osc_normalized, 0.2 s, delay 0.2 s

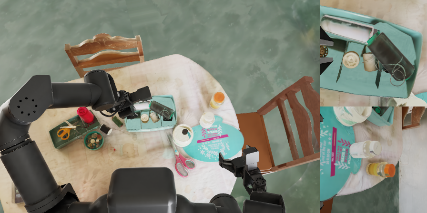R 257 -330 127, 78 22 -59, 27 -96 0, 107. L 413 75 97, 8 -25 -97, -95 -31 0, 20. Camera 54 -44 1171, 34 0 -94, 1 -100 0

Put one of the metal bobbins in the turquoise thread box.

[0.000, 0.000, 0.000, 0.000, 0.000, 0.000, -1.00, 0.001, 0.004, -0.066, 0.000, 0.000, 0.000, 0.73]
